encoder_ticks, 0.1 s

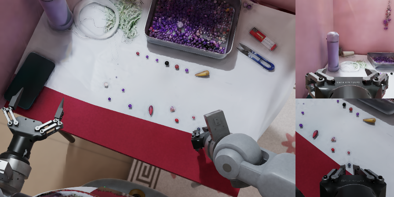R joints 14 31 -89 130 103 -30 43, 330 -131 12, 31 24 -92, 60 -80 0, 20. L joints 147 -73 -35 -142 -13 -14 -16, 276 266 156, 97 5 -22, 5 -100 0, 102. Camera 86 -59 1147, 24 8 -97, 30 -95 0
2211,2397,1036,3530,3221,1703,2532,20,3724,1222,1649,433,1904,1883,1865,102

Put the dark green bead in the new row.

2213,2402,1030,3525,3220,1705,2528,19,3724,1222,1649,433,1904,1883,1865,102
